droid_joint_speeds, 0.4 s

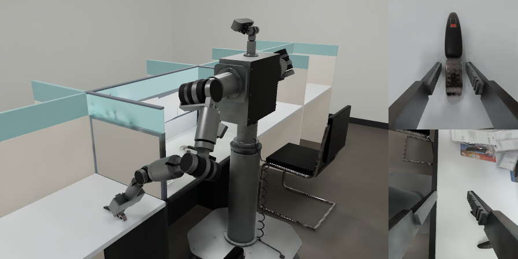R joints 153 -91 -22 103 29 -54 -149, 258 12 158, 20 53 -82, 97 0 24, 44. L joints 104 55 -78 -81 -33 27 -2, 291 638 24, 57 -4 -82, -7 -100 0, 36. Camera -761 1504 906, 55 -76 -34, -81 -59 0

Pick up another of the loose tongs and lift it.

[0.00, 0.00, 0.00, 0.00, 0.00, 0.00, 0.00, 0.44, 0.05, -0.03, -0.05, -0.15, 0.02, 0.09, -0.05, 0.47]
